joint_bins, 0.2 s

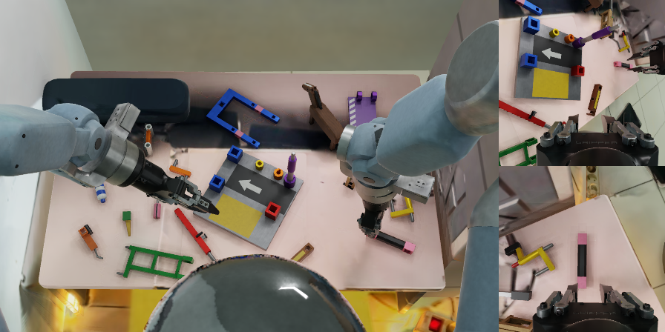R joints 48 73 -138 93 -77 27 9, 396 -280 60, -8 -14 -99, -86 52 0, 32. L joints -49 -72 131 -83 -138 24 38, 429 33 163, -19 -65 -74, -41 -63 66, 34. Camera 5 8 1215, 43 -5 -90, -11 -99 0

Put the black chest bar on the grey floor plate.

127 128 126 125 126 129 132 78 128 128 128 128 128 128 128 84
